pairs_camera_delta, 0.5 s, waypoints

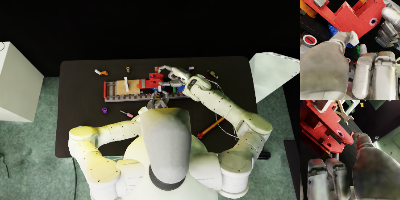R 57 -119 1219, -93 17 32, 6 94 -34, 52, tips -37 -65 203, -33 -125 202, -15 -76 99, 4 -80 92, 22 -87 79. L 54 -43 1262, -3 -99 16, 100 -3 -2, 27, tips -34 86 194, -32 120 193, -12 79 97, 5 80 91, 24 86 80. Camera 1301, -1 -32 -95

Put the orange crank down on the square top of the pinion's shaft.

R: position x=+7 y=-4 z=-10 rotation rx=-0.1 ry=-0.1 rz=+0.0 grip=+3 thumb thumb_x=+0 thumb_y=+0 thumb_z=+0 index index_x=+0 index_y=+0 index_z=+0 middle middle_x=+0 middle_y=+0 middle_z=+0 ring ring_x=+0 ring_y=+0 ring_z=+0 | L: position x=+0 y=+12 z=-7 rotation rx=+0.2 ry=-0.2 rz=+0.2 grip=+2 thumb thumb_x=+0 thumb_y=+0 thumb_z=+0 index index_x=+0 index_y=+0 index_z=+0 middle middle_x=+0 middle_y=+0 middle_z=+0
